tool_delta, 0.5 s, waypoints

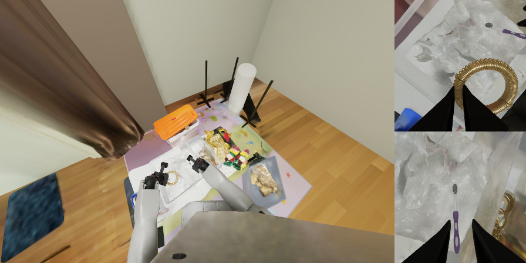R -51 916 275, -31 90 32, 56 -10 82, 35. L -264 836 170, 12 93 36, 95 0 -30, 13. Base. Camera 1035, -4 83 55, 100 4 0

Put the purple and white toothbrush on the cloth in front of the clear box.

R479483544500483499501 L500500500500500500487 B500500500
